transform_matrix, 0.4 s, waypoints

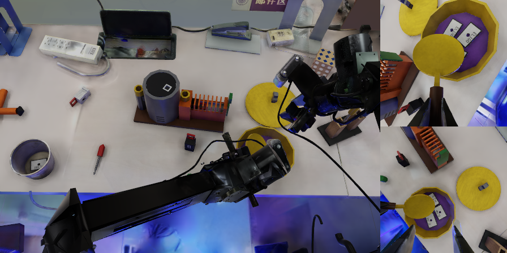R 358 -223 231, 33 38 -87, 76 -65 0, 42. L 278 -127 127, 58 -23 -78, -79 -37 -48, 16. Camera -11 8 840, 47 -2 -88, -2 -100 1
right matrix: 0.567 0.757 0.325 0.358 0.654 -0.654 0.381 -0.223 0.501 -0.003 -0.865 0.231; gripper: 0.042
left matrix: 0.182 -0.794 0.580 0.278 -0.901 -0.371 -0.225 -0.127 0.394 -0.482 -0.783 0.127; gripper: 0.016

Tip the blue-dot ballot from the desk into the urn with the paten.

right gripper: 0.043
left matrix: 0.303 -0.715 0.630 0.280 -0.808 -0.544 -0.228 -0.080 0.506 -0.439 -0.743 0.124; gripper: 0.000
